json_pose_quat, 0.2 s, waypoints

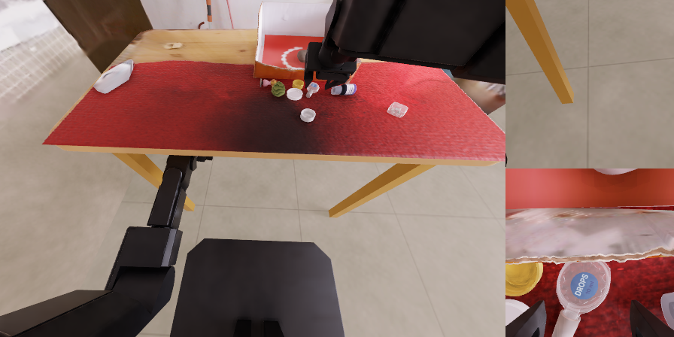R 636 -134 29, 38 -3 -92, -8 -100 0, 50. L 618 257 -210, 87 6 -50, -2 -99 -15, 99. Base. Camera 219 23 286, 50 2 -86, 4 -100 0
{"right": {"position": [0.636, -0.134, 0.029], "rotation": [0.006, 0.980, -0.040, 0.195], "gripper": 0.050}, "left": {"position": [0.618, 0.257, -0.210], "rotation": [0.060, -0.864, 0.044, -0.498], "gripper": 0.099}, "base": [0.000, 0.000, 0.000]}

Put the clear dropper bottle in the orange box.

{"right": {"position": [0.639, -0.135, 0.025], "rotation": [0.006, 0.980, -0.042, 0.195]}, "base": [0.000, 0.000, -0.001]}
